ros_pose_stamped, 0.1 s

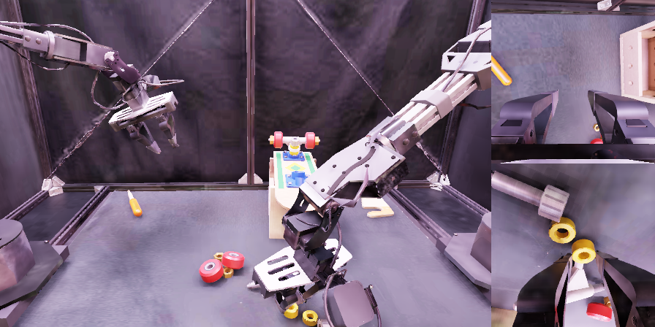R -64 -46 20, 20 9 -98, -44 90 -1, 23. L 245 202 196, 32 -38 -87, -15 -92 35, 36. Camera -467 43 409, 94 -4 -34, -4 -100 0
right_pose: {position: {x: -0.0642, y: -0.0461, z: 0.0196}, orientation: {x: -0.226, y: 0.968, z: 0.020, w: 0.106}}
right_gripper: {position: 0.0226}
left_pose: {position: {x: 0.2448, y: 0.2020, z: 0.1964}, orientation: {x: 0.965, y: -0.045, z: 0.174, w: 0.190}}
left_gripper: {position: 0.0355}

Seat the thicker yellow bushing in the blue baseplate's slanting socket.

right_pose: {position: {x: -0.0662, y: -0.0425, z: 0.0525}, orientation: {x: -0.227, y: 0.968, z: 0.028, w: 0.105}}
right_gripper: {position: 0.0000}
left_pose: {position: {x: 0.2447, y: 0.2022, z: 0.1962}, orientation: {x: 0.965, y: -0.044, z: 0.175, w: 0.190}}
left_gripper: {position: 0.0345}
